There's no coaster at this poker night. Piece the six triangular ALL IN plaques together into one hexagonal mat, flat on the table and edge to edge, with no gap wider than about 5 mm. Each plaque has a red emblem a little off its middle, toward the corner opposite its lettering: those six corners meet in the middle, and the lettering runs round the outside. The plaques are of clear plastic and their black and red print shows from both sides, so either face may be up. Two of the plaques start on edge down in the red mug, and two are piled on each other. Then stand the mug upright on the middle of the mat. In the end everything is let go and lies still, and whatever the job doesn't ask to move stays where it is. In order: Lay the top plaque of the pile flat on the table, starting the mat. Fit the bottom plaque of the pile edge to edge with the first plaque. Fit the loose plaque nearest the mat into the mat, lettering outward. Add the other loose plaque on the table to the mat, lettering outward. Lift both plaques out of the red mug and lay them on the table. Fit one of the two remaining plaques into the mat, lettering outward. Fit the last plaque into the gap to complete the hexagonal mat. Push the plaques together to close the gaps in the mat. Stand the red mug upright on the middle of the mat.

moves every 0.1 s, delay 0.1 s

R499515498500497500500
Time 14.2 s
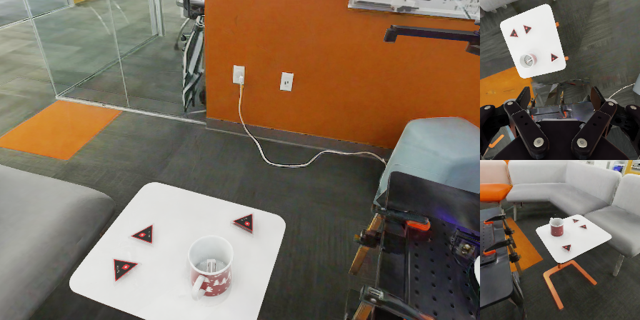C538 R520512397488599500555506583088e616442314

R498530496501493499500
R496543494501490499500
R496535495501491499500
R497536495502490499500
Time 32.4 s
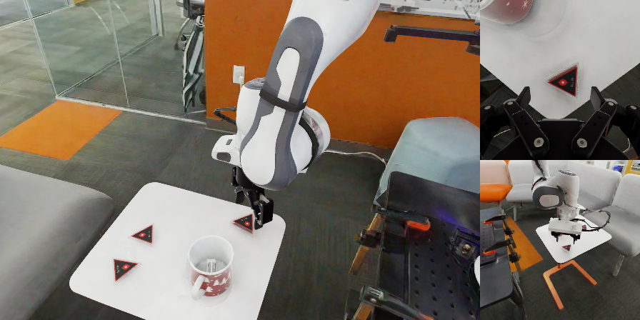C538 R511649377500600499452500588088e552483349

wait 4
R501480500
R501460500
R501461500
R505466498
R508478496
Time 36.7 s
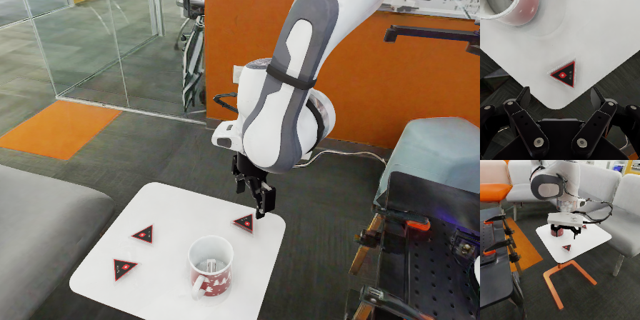C538 R512641377500600500452500587088e554478347

R499517500
R498513500
R498511500
R498510500
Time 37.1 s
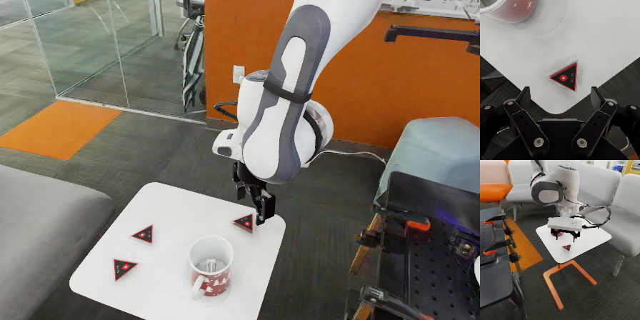C538 R512646377501600500452500587088e552481348

R498510499
R498509499
R498506499
R497503499
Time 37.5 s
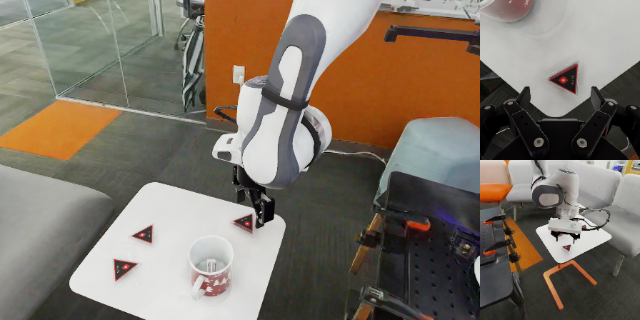C538 R512648377501600500452500587088e551483349

R497501499
R498500499
R498500498
hold
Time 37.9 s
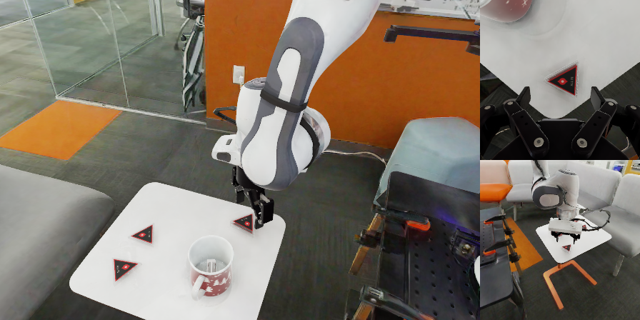C538 R512649378500600500452500587088e551484349

hold
hold
hold
hold
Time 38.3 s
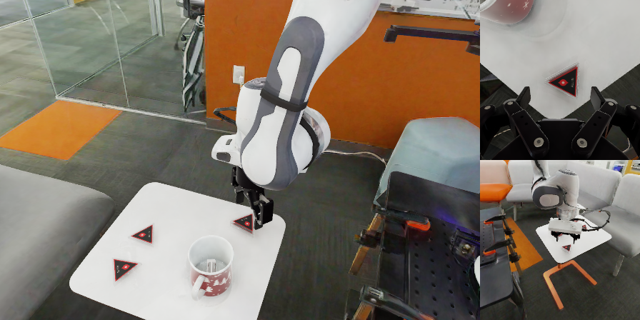C538 R511649377500600500452500588088e552484349

hold
R501481500
R501461500
R501461500
R505467497
R509477495
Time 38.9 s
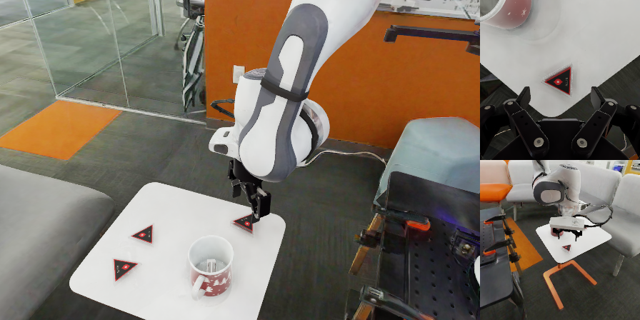C538 R508642379498600500451499587088e553480348

R512487494
R512491494
R511493494
R509492496
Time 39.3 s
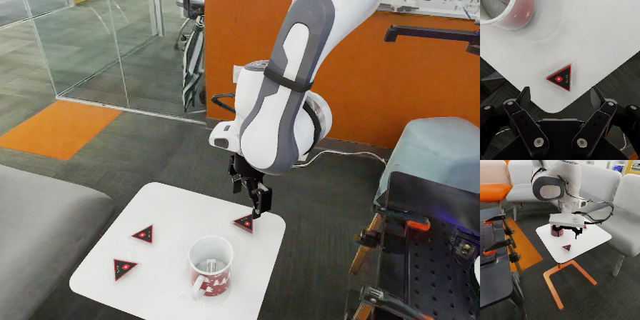C538 R510641378499600500451500587088e555478347

R506493498
R503495500
R501497501
hold
